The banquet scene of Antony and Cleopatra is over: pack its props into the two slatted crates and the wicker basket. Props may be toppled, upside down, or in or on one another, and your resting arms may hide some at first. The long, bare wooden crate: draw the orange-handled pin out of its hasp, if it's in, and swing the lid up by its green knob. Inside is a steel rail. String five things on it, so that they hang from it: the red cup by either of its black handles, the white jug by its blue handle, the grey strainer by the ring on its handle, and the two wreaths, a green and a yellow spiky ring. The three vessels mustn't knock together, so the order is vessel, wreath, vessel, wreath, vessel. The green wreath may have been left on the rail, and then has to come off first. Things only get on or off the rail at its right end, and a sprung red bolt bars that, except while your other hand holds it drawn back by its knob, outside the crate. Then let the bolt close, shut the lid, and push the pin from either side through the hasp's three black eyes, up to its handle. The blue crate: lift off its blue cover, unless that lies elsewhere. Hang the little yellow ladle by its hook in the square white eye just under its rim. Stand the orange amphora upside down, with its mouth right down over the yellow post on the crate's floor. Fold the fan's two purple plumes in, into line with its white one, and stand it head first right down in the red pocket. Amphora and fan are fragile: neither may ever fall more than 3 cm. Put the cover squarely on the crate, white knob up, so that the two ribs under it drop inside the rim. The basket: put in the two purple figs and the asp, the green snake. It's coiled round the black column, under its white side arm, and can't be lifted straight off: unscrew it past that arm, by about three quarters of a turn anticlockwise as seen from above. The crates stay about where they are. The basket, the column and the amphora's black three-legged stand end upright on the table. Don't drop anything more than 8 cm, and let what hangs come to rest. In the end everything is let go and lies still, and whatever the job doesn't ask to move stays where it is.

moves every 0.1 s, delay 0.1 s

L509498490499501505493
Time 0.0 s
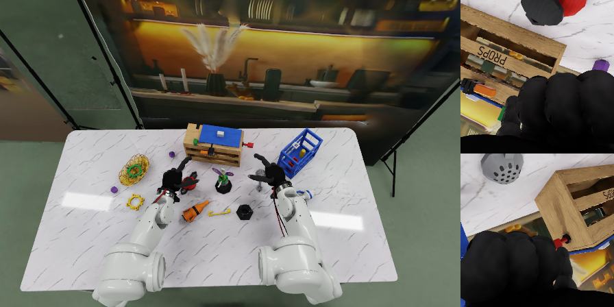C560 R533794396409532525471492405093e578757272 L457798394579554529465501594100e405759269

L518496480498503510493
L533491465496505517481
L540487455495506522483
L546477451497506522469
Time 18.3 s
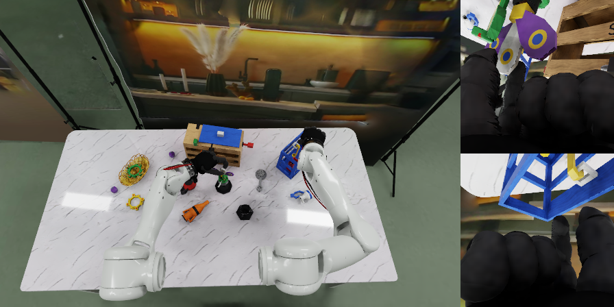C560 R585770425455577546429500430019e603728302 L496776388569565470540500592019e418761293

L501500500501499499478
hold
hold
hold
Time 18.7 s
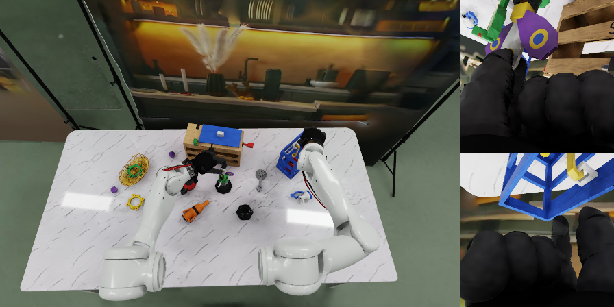C560 R585770425455577546429500430019e603728302 L496776388570565471539499592000e419761293

L501486500
L500472500
L500458501
L500453502
L499456502
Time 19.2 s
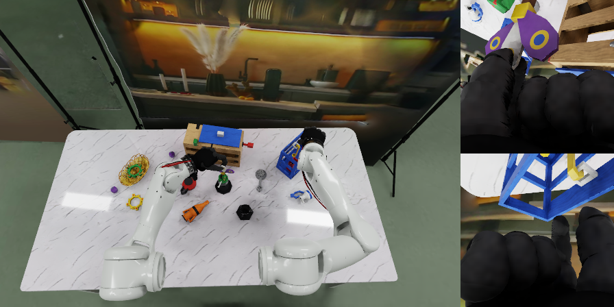C560 R585770425455577546429500430019e603728302 L497763388570564470539500592000e418761295

L499460502
L499477502
L499490502
L499499501
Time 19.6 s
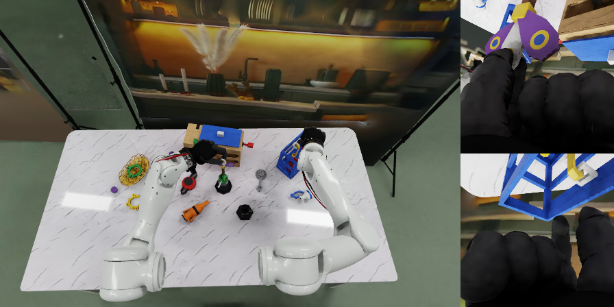C560 R585770425455577546429500430019e603728302 L497753388570565470540499592000e418759299

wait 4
L491493509494501497500
L482487517489501494500
L472480527484500491500
L469476529480501487500
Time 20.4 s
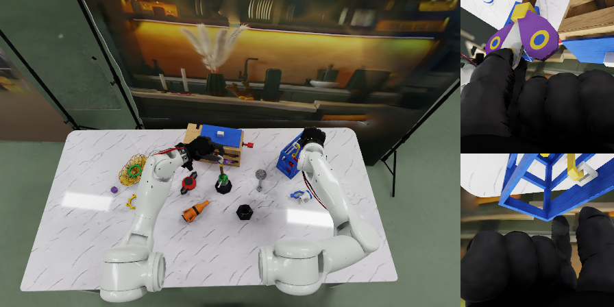C560 R585770425455577546429500430019e603729301 L491748392575553459542509590000e418757305

R484498486506497501500 L476474520478502486500
R468496472511495501500 L486474508478502486500
R457499462512492501500 L497474495479503485500
R454500459513491502500 L503474488479503483500
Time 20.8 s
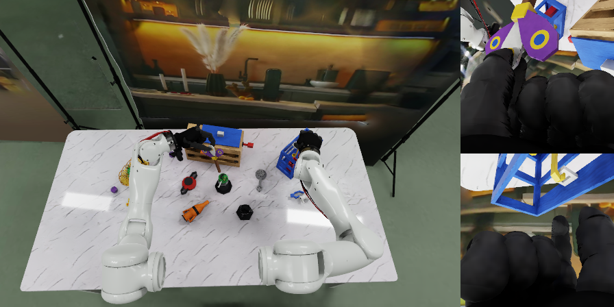C560 R575767417451569554433510426019e605729293 L485737396581520445550527583000e419753312

R454500457513492503500 L507478483479503484500
R453500456513492503500 L508481481478503484500
R452500456513492503500 L508489482477503486500
R452500456513492503500e488516463 L507497484477503487500
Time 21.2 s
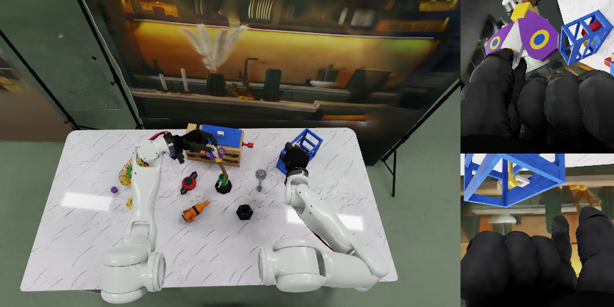C560 R559765403444557560440522423019e605732280 L487729390580487441559537572000e422755310

R452500456513492503505e485517464 L504509488475503489500
R454500456513492504505 L502520491474503492500
R453501457513492503500 L499534497473503495500
R452502456513492503500 L497544501473503497500
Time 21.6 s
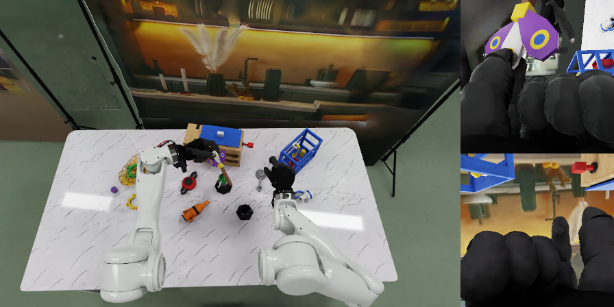C560 R538762384434539564449540424023e599738266 L488735386573452450569552550000e425758305

R451501457513492504500 L496551504472503498500
R452501458513492504500 L495554504472503499500
R453501459512492503500 L494555504472503500500
R454501460512492503500 L494554505472504499500
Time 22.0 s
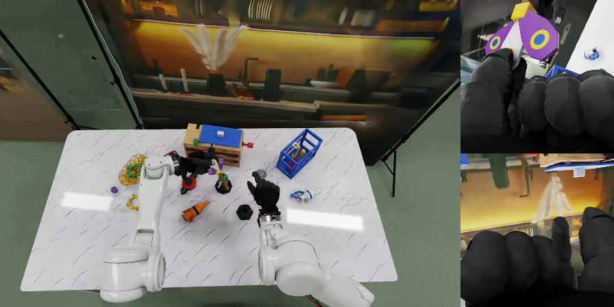C560 R522760369426524563455552428023e593742260 L486753387570436468572564527000e425759304

R456500462512493503500 L495546505476503499500
R459500464511493502500 L496540505479502500500
R475501479506496502500 L498522502489502500500
R491503493e492504495 L500507501497501500500
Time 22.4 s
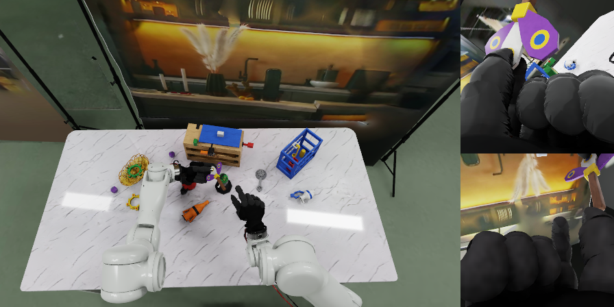C560 R505759354420511559460563433023e586747256 L484772389568427488573568502000e424757308

R498501499
hold
hold
hold
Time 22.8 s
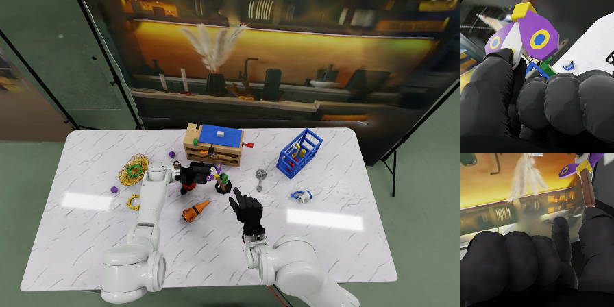C560 R505759354420511559460563434023e585748255 L484771389568427487573568502000e424756309

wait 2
R493500505
R486500509
R481499512
R479500514
R483500512
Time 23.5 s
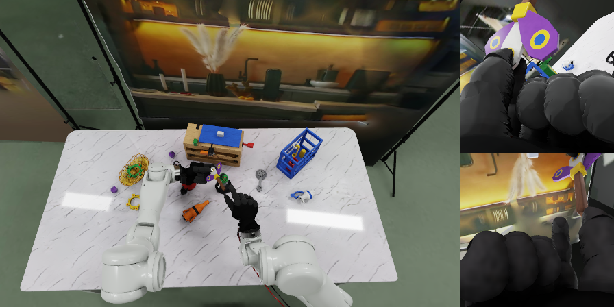C560 R498760358420511559460563433023e580752258 L484771389568428487573568502000e424756309

R487500509
R493500505
R497500501
R499500500500499499475
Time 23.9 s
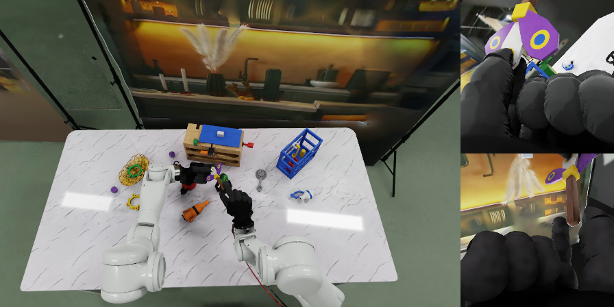C560 R495760360420511559460563434023e577755260 L484771389568428487573568502000e424756309

R499500499500499499475
R499500499500500500494
R499500499500500500494
R499500500500500500494
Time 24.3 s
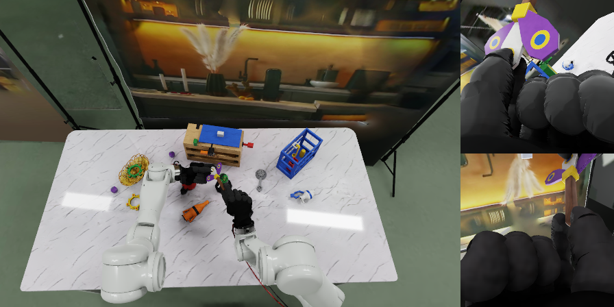C560 R495760360420511559460563433009e577755260 L484771389568428487573568502000e424756309

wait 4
L500500500500500500523
L500500500500500500523
L500500500500500500512
hold
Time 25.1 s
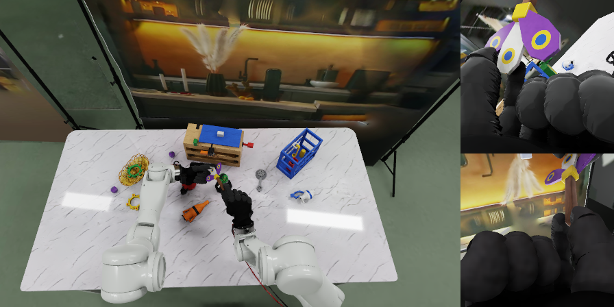C560 R495760360420511558460563433009e577755260 L484771389568428487573568502019e424756309

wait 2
L491510501
L482520503
L481519506508499504513
L487511508517499508513
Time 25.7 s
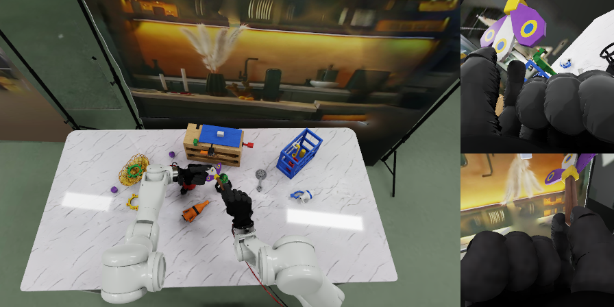C560 R495760360420511558460563433009e577755260 L480777389569429483572569506025e423755311

L498498507523499511514
L505489505525498512510
L510484503527499511516
L511485501527500511512
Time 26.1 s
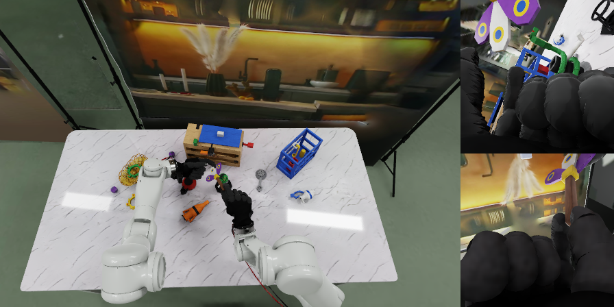C560 R495760360420511558460563433009e578754261 L481774392579451463560573533044e421754311

R504493509491498499494 L511484502527499511516
R508486519482496498494 L510484502527499511513
R512474525479494498494 L510485501526499511517
R512471527477494498494 L511484501526499512512
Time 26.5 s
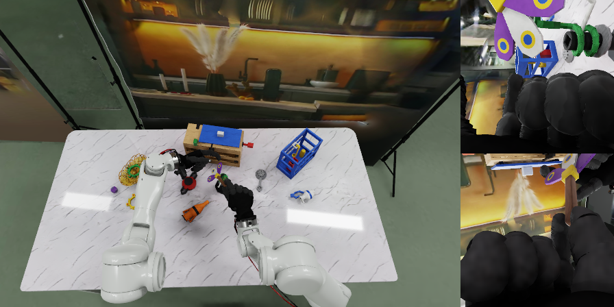C560 R496759365418524552465549420009e583752264 L485768394585478452549566557063e420756307

R512468528478494497494 L511484501527500512516
R512467529478494497494 L512484501527500511512
R513467531478494497494 L511486501524499510515
R513465533479494497494 L510487499521500509510e490500496
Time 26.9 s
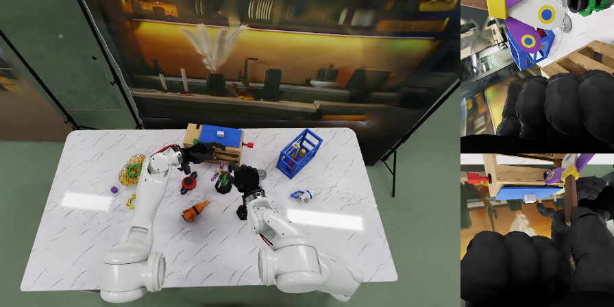C560 R500752376415544530475515404009e593746279 L489762395587512452538547580084e418757305

R514466534479494496494e499490561 L505493499512500505505e492499498
R515466536479495496494e494486565 L501499498503501502500
R514467537478495497494 L499502499
R514467538479495497494
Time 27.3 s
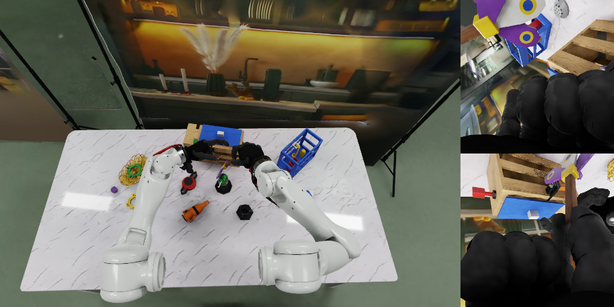C560 R505742388417556498485475404009e592739305 L492759395586524454536537586091e416757304

R513470535480496497494
R511475531480496497494
R506484519489498498494
R502492509
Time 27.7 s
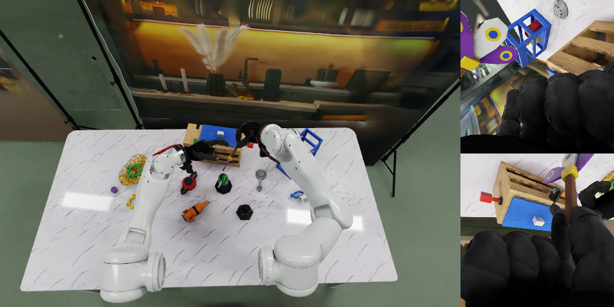C560 R510732399420556480488453413009e587730324 L491760395586524454536538586091e416756304

hold
hold
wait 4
L509503496
L518506491500499499500
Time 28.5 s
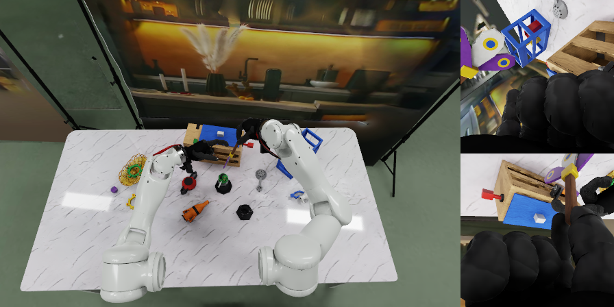C560 R509733399420557480489453413009e586728325 L492760395586524454535537586091e416757303

L524507486
L525508485498500499500
L515503491498500499486
L505499497499500499486
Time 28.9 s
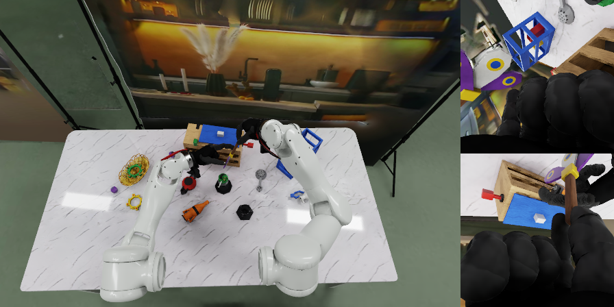C560 R509733399420557480489453413009e586728325 L500763390586523454535538585085e419759301

L498496502500500500479
L496495503500500500486
L497496503500500500479
L498497503500500500486
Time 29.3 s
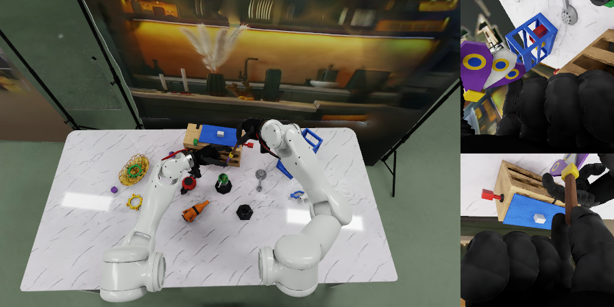C560 R509733399420557480489453413009e586728325 L500761391586522454536538585058e419759301

L499498502500500500481
L499499501500499500486
L500500500500499500482
L501501500500499500488
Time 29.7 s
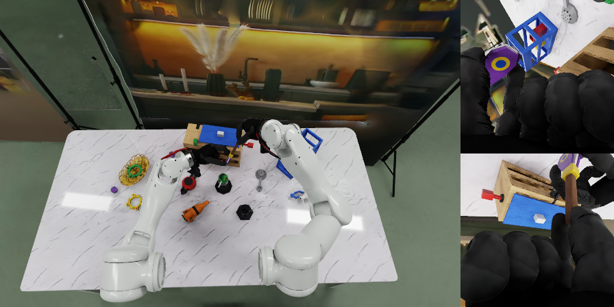C560 R509733399420557480489453413009e586728325 L500760391586523454536538585026e419758302

L500501500499500500492
L500501500499500500493
L500501500500500500493
L500501501500500500493
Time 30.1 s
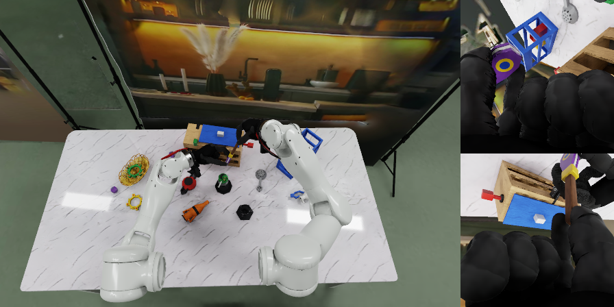C560 R509733399420557480489452413009e586728325 L500760391586522454536538585025e419758302

hold
hold
hold
L500501500500500500524
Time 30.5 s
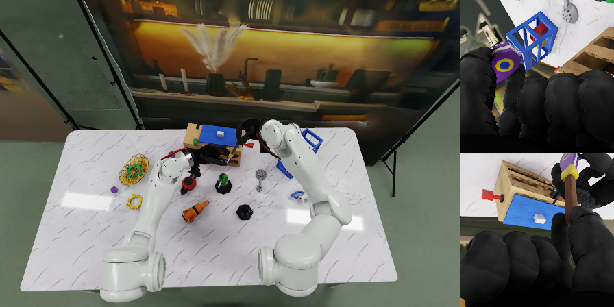C560 R509733399420557480488452413008e586728325 L500761391586522454536538585025e419758302

L500501500500500500524
L500500500500500500512
hold
hold
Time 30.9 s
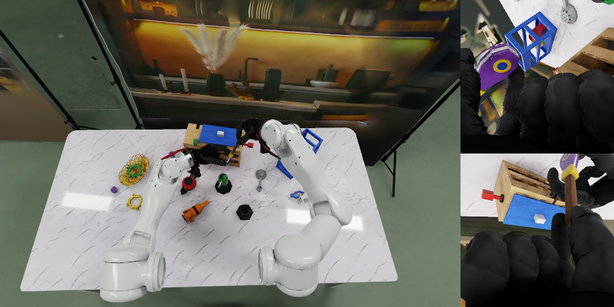C560 R509733399420557480488452413008e586728325 L499761391586522454535538585043e419758302

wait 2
L490497505
L480494511
L473493516
L472493516
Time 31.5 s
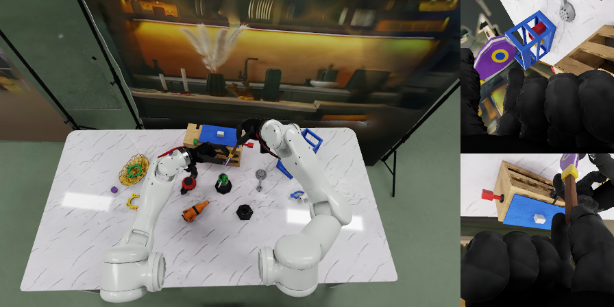C560 R509733399420557480489452413008e586728325 L494759394586522454536538585043e417757304

L483496510
L493499505
hold
hold
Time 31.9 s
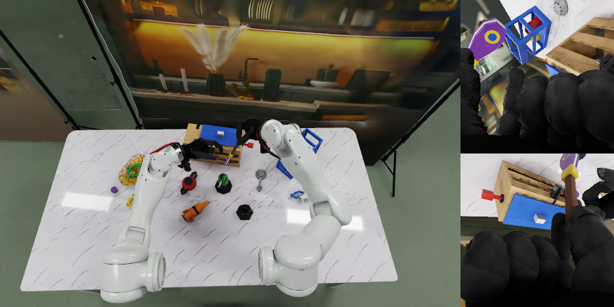C560 R509733399420557480489452413008e588728325 L489758397586522454535538585043e414756305

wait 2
R519502504501503497494 L485500500
R538504508502507494494 L470501500
R556507512503510490494 L460502502
R563509512504511489494 L461502501
R567509513504512488494 L476501501
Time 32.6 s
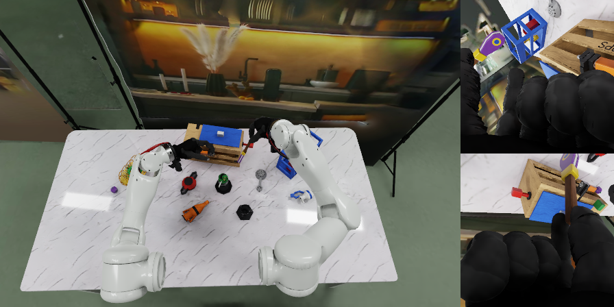C560 R525734403424565490476458413008e593726321 L478758396586522454536538585043e411755304

R567510512503512488494 L491501502
R567509513503512488494
R568510513503512488494
R568510512503512489494
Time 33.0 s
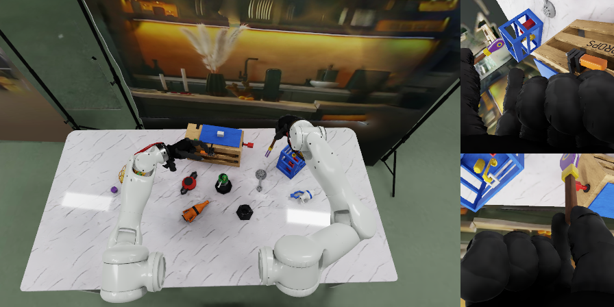C560 R555738410438578508453470417008e601721313 L474758397586522454535538585043e408754304

R568510512503512489494
R556520509502510490494
R544530507502508492494
R523543502500504496494
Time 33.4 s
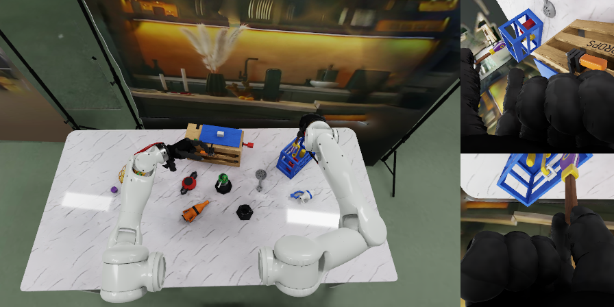C560 R577743415450584521439483423008e605720307 L474758397586522454535538585043e408754304

R509550498
R501548497
R500544496
R500526497
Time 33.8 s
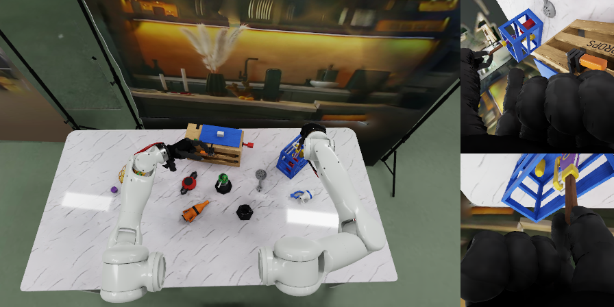C560 R579760415451585521438483424008e605723304 L474758397586522454535538585043e408754304

R501512497
R501502500
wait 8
R500504500501501500494
R500507499
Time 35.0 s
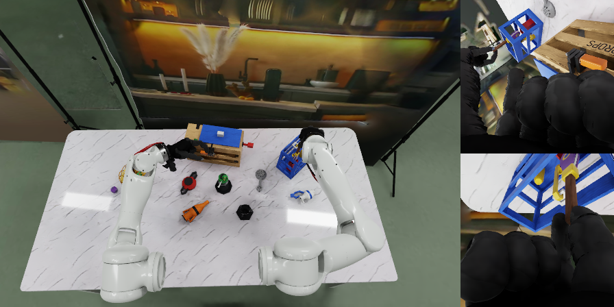C560 R580763415452585521437483424008e604725303 L474758397586522454535538585043e408754304

R499510499
R499510500
R500511500
R501512499
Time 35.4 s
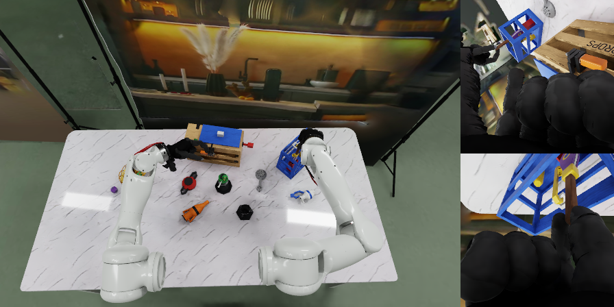C560 R579767415452585522437483424008e604726302 L474758397586522454535538585043e408754304

R500508499
R500504499
hold
hold
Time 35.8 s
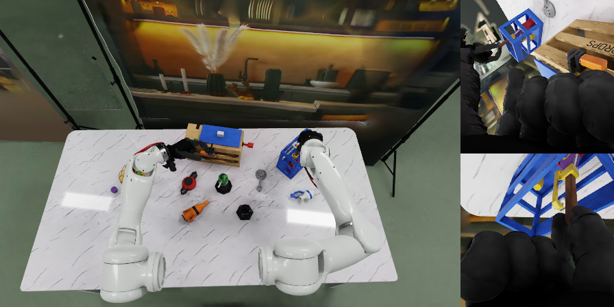C560 R579769415452585521437483425008e603727302 L474758397586522454535538585043e408754304

hold
R500510500
R500520500
R500530498
R500533498
R500528498
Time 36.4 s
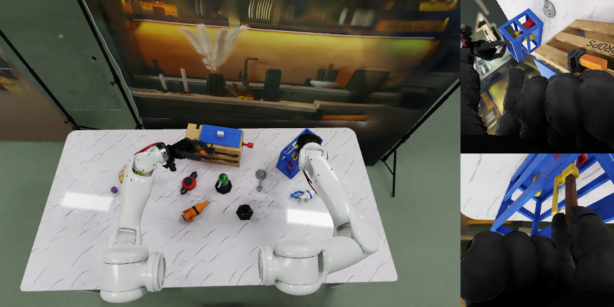C560 R580778415452585522437484424008e602730301 L474758397586522454535538585043e408754304

R499521498
R500510499
R500504500
R500500500501500500519
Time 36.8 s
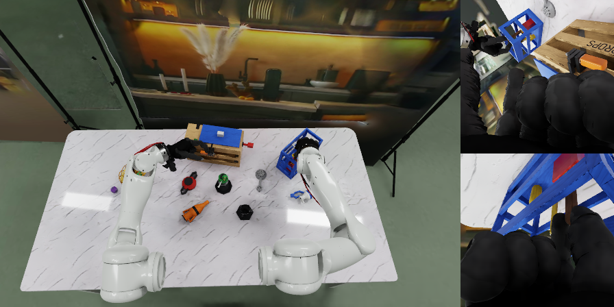C560 R580784414452585521437483425008e601732301 L474758397586522454535538585043e408754304

R500499500501500500519
R500499500500500500513
hold
hold
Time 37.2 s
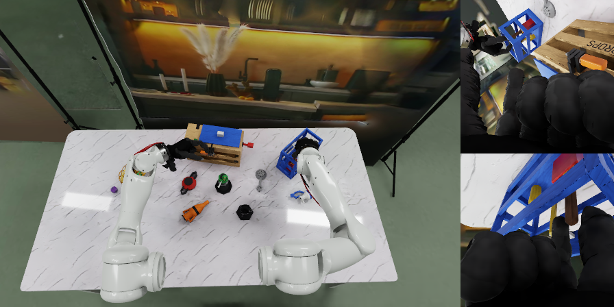C560 R579783415452585522437483424022e601732301 L474758397586522454535538585043e408754304

hold
hold
R503487499
R505474498
R506464499
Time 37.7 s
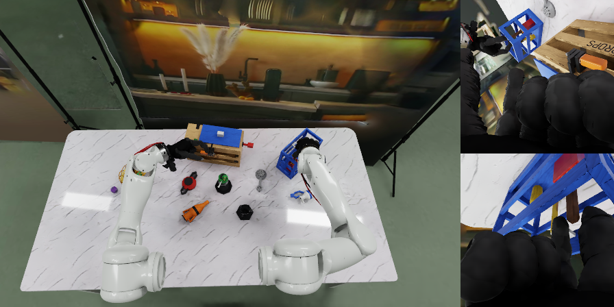C560 R580779414452585521437483425022e602730300 L474758397586522454535538585043e408754304

R505463499
R503477500
R501490501
hold
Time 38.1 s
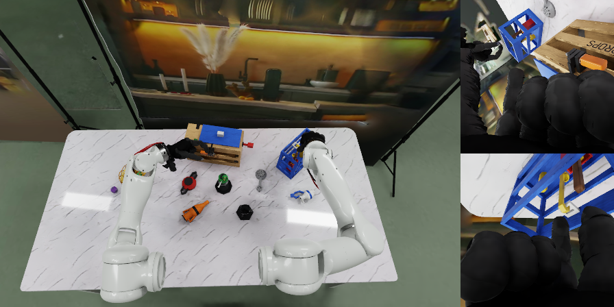C560 R582770414452585522437484424022e605726300 L474758397586522454535538585043e408754302

hold
L497511490501496509500
L493521481502492518500
L491527472503490522505
L491528470504490523505
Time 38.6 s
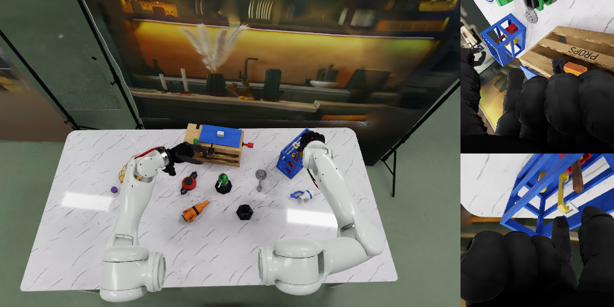C560 R582770414452585522437484424022e605726300 L471765392584542465517542589045e404755295

L493528468503491523505
L493528468503491523500
L494528468503491523500
L494528468502491524500
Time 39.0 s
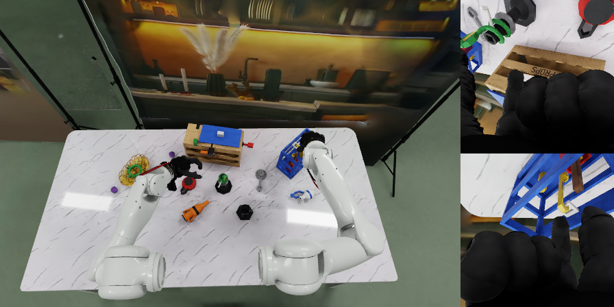C560 R582770414452585522437484424022e605726300 L467777381568570480488538592049e398755284

L495528467502491524506
L496528467503491523506
L497530467502491522505
L498531467501492522500
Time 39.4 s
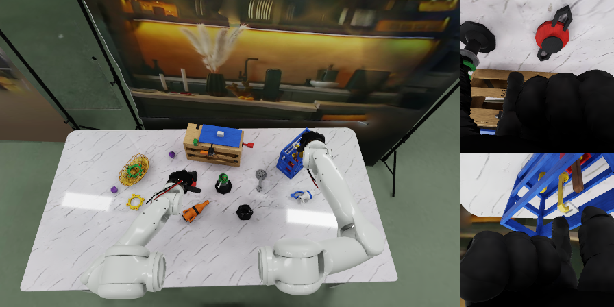C560 R582770414452585522437484424022e605726300 L463787371545589491464527589054e396754279

L498530468502492523500
L498530468502491522500e532518484
L500531469501492520505e543521470
L499533468499491519505
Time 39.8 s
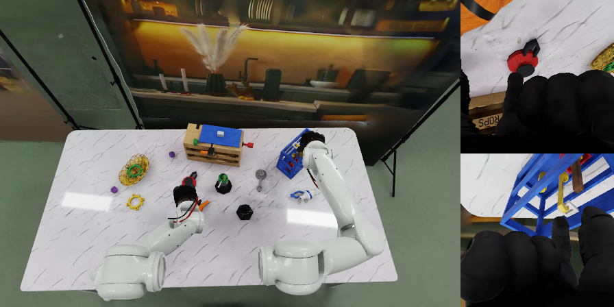C560 R582770414452585522437484424022e605726300 L459798360509600502443504582058e404758276

L500522479498495511500
L503511490498499502500e511503490
Le504501494
hold
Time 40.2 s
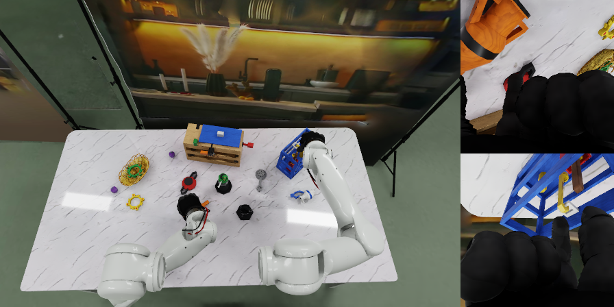C560 R582770414452585522437484424022e605726300 L459804354500600500440500580059e412762270

hold
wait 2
L501513500500500501500
L502526499500500502500
L502530498e515503486
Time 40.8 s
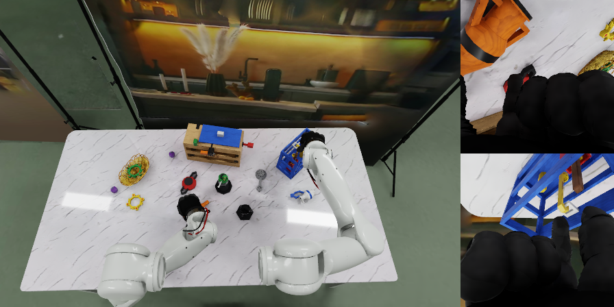C560 R582770414452585522437484424022e605726300 L459809354498600501440499580059e414762268

L501525499e517503483
L499516497
L498506498
L500500500501499500460
